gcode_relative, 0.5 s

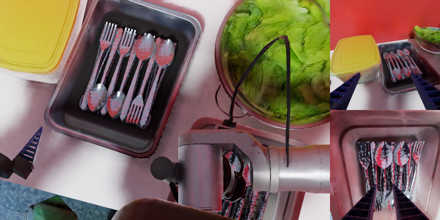R 222 -96 107, 9 -21 -97, -5 -98 21, 34. L 242 318 229, 92 -26 -28, -26 -96 1, 103. Camera 139 2 1130, 20 5 -98, 25 -97 0

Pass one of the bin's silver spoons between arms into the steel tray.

T1 G91 G1 X5.6 Y-6.7 Z-40.0 A0.2 B-0.2 C-0.2 S17.9
